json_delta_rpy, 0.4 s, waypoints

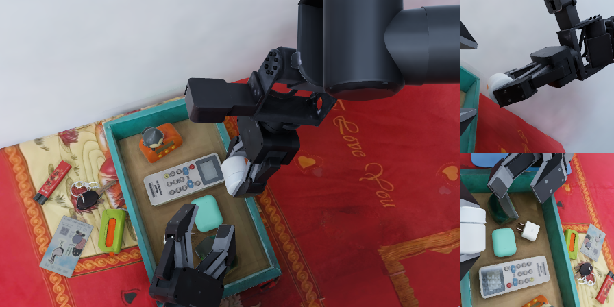R 359 -39 136, -21 44 -87, 96 -6 -26, 44. L 310 23 141, 83 -55 -5, -42 -58 -70, 65. Camera 145 44 840, 34 -11 -94, -30 -95 0

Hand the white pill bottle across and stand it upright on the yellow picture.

{"right": {"position": {"x": -10.0, "y": 37.1, "z": 3.7}, "rotation": {"roll": -1.4, "pitch": 13.0, "yaw": 0.8}, "grip": 0.28}, "left": {"position": {"x": 1.3, "y": -1.4, "z": 0.5}, "rotation": {"roll": 0.1, "pitch": -0.1, "yaw": 0.0}, "grip": 0.60}}
